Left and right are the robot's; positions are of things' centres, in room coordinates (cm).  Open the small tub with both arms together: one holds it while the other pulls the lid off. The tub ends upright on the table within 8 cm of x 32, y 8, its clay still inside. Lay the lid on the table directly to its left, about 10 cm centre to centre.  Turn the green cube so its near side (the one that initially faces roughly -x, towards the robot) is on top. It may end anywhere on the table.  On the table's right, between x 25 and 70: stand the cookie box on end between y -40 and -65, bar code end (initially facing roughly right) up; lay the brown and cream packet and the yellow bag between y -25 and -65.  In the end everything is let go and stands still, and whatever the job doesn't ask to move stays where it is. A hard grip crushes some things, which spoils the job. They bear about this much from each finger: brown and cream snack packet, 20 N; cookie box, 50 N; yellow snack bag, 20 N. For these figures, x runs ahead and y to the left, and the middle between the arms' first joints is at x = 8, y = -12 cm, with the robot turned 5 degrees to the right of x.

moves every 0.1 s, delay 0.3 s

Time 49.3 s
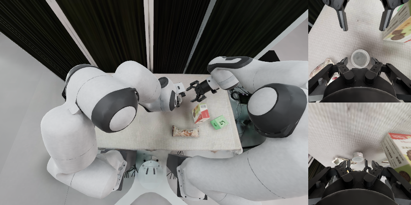C569 R565697336433572481523496403085e587566266 L549707335541591510525499403080e469571280

R481516504504498502500 L498498499
R484511504504498502500 L498498499
R485508503504498502500 L498498499
R487506502504499502500 L498498499
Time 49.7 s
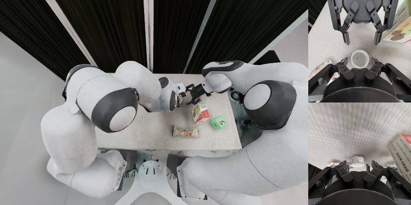C569 R560706336432571481524496403085e589570270 L549707335541591510524499403080e469571280

R491503503504499501500 L498498499
R492502503504499501500 L498498499
R492502503504498501500 L498498499
R491502503504498502500 L498499499
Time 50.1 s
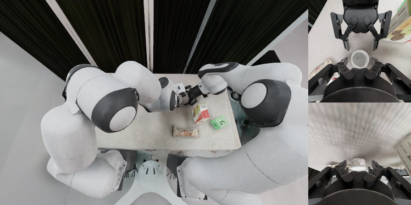C569 R556709335432571481524496403085e589572272 L549707335541591510524499403080e469571280

R490503502504498502500 L498499499
R490503502504498502500 L498500498
R492502503504499502500 L498500498
R494499504504499502500 L498501499
